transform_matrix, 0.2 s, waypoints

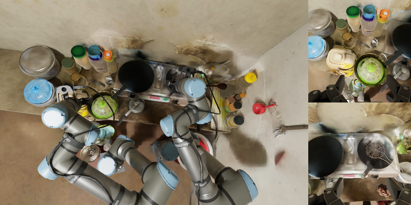R 373 -287 426, 42 -10 -90, -33 -94 -5, 88. L 373 251 431, 49 0 -87, -3 -100 -2, 88. Camera 84 -5 1222, 25 -15 -96, -21 -97 10
right matrix: 0.844 -0.331 0.423 0.373 -0.317 -0.943 -0.104 -0.287 0.433 -0.046 -0.900 0.426; gripper: 0.088
left matrix: 0.874 -0.027 0.485 0.373 -0.032 -0.999 0.003 0.251 0.485 -0.019 -0.874 0.431; gripper: 0.088

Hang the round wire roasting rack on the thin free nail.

right matrix: 0.673 -0.683 0.283 0.372 -0.659 -0.728 -0.191 -0.319 0.336 -0.058 -0.940 0.406
